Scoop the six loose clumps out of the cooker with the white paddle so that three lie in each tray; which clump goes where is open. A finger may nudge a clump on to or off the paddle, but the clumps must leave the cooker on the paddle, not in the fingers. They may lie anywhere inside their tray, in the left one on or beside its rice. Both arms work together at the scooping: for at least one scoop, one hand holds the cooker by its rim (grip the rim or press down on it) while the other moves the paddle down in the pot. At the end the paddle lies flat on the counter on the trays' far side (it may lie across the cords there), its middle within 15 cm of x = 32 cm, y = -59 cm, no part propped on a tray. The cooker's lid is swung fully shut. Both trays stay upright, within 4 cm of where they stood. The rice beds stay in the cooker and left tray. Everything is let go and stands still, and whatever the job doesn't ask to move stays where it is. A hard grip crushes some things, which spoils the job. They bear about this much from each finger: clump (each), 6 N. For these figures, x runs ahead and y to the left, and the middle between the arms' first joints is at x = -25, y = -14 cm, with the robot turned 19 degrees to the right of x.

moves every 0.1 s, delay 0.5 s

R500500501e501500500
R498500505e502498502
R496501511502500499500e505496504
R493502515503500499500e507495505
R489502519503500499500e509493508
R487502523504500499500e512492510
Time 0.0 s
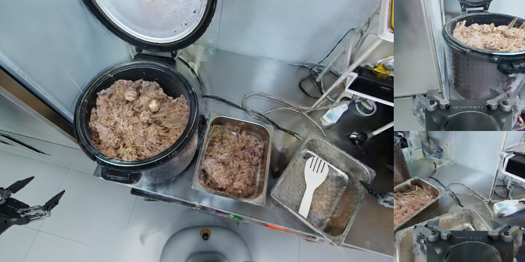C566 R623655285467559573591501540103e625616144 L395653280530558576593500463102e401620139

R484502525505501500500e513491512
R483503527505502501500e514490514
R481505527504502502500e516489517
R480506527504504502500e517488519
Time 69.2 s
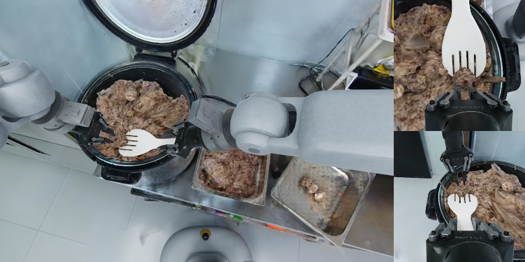C566 R472637302432571519526499596031e599542261 L435653311520597510477515404016e396540225

L505497499
L506497499
L506498499
L506498499
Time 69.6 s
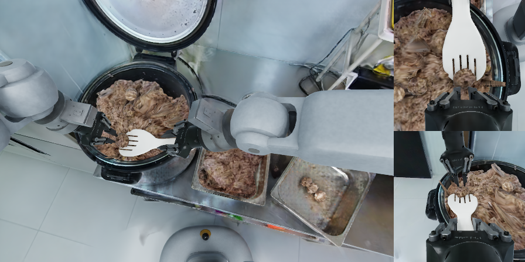C566 R472637302432571519526499596031e599542261 L437653310520597510477515404016e397540226

L505498499
L503498499
hold
hold
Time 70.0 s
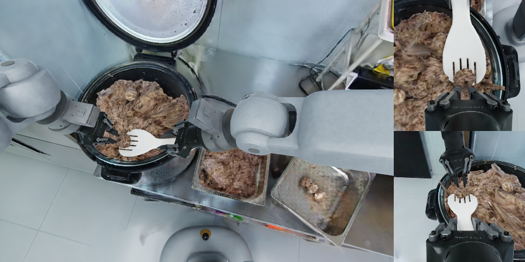C566 R472637302432571519526499596031e599542261 L439652310520597510477515404016e397539225

hold
hold
R504503498502500506490 L501494500
R508505497504500512490 L500489500
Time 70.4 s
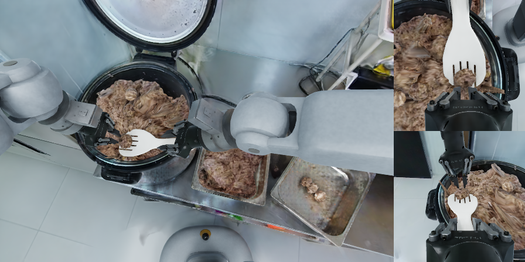C566 R472637302432571519526499596031e601544261 L440652309520597510477515404016e398538225

R512511495503500514472 L500486501
R511513494502500514490 L500485502
R508510495500500508500 L496486503
R500500500500500500500 L500500500
R500500500500500500500 L500500500
L499500498
R503505498 L498498501
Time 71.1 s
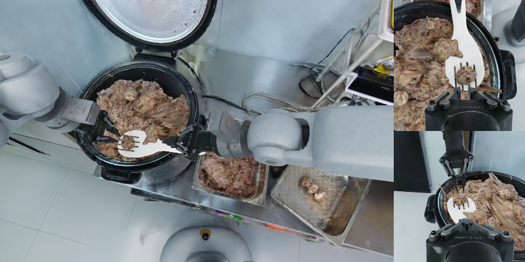C566 R475638302419554523526498597000e609550262 L440646309520597510477515404016e398538223

R501501499
hold
hold
R501503500499499498531
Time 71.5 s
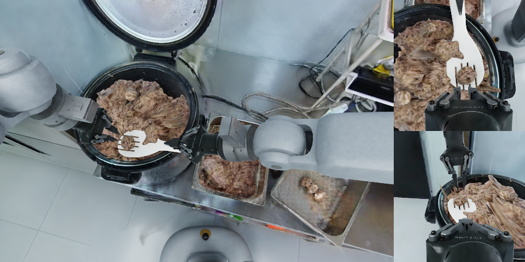C566 R475639302419554523526498596000e611552262 L440646309520597511477515404016e398537223

R501505500498497497531
R501504503498497496524
R501504505498498496519
R501504504498498496513
R501504504498497496509
R500503504498497496500
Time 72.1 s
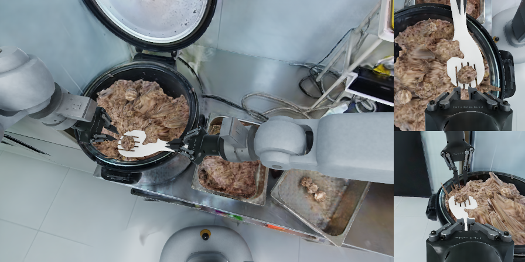C566 R475640301420556519523500597027e610552263 L440645309520597511477515404016e398537223

R500502504
R501502503499499498500
R501504502498497496500
R501504504498497496500
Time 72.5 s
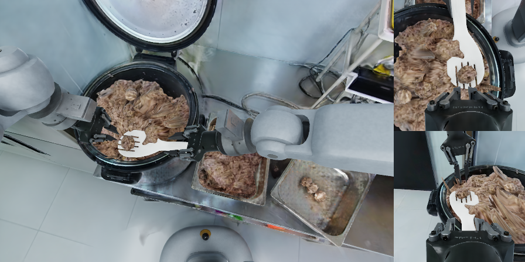C566 R476642301422561514520502598042e608551264 L440645309520597510477515404016e398537223

R500504504
R500505502
R500506500
R500506500
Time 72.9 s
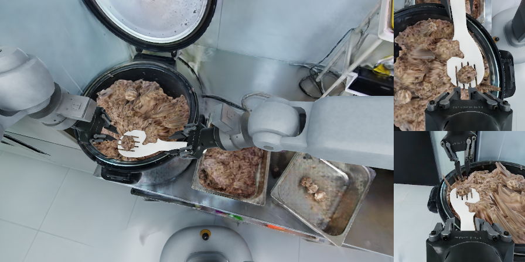C566 R476643302424565510517504599042e606551264 L440645309520597510477515404016e398537223

R500504500
R500504500
R500505500
R500506500
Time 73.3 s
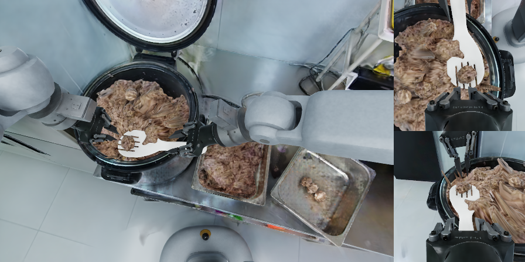C566 R476645303425566509516504599042e604550265 L440645309520597510477515404016e398537223

R500505500
R500505499
R500506500
R500506499
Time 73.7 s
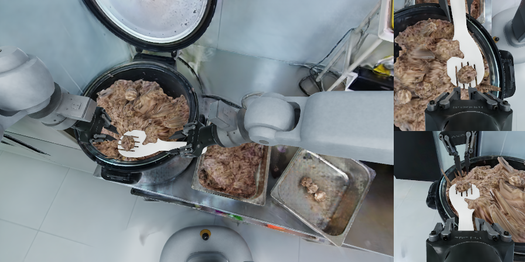C566 R476646303425566509516504599042e604551266 L440645309520597510477515404016e398537223

R500505499
R500504499
R500505499
R500505499
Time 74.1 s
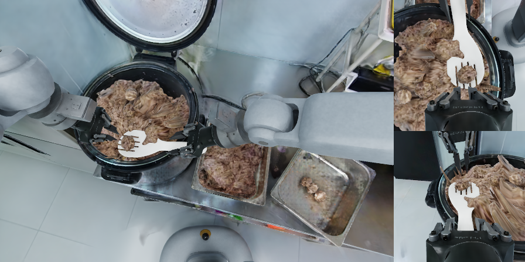C566 R476648303425566509516504599042e604552267 L440645309520597510477515404016e398537223

R500504499
R500505499
R500500500
R500500500500500500500
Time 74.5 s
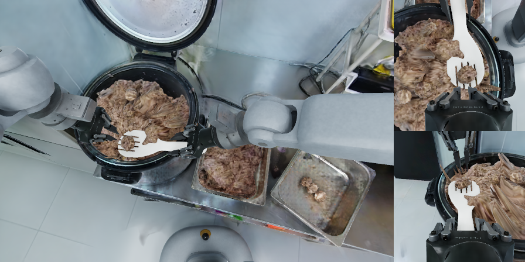C566 R476649303425566509516504599042e604552268 L440645309520597510477515404016e398537223

hold
hold
hold
hold
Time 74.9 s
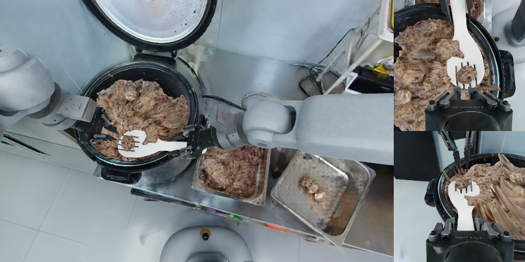C566 R476649303425565509516504599042e604553268 L440645309520597510477515404016e398537223

R500500500500500500460
R500500500500500500460
R500500500500500500469
R500500500500500500469
R500500500500500500469
hold
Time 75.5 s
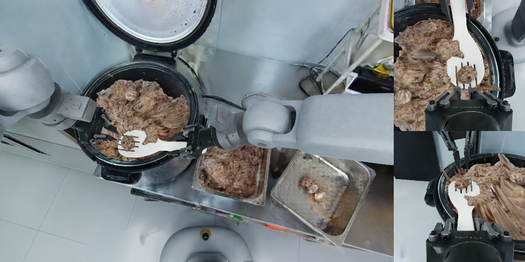C566 R476649303425565509515504599032e604553268 L440645309520597510477515404016e398537223

R500494500501500499490 L499501505
R500488500502500498490 L498501511
R499487500503499499490 L499500511
R501488505502500499490 L499499512
R504491508501501498490 L499500514
R504489512501501498490 L498500515
R504490510 L499500513
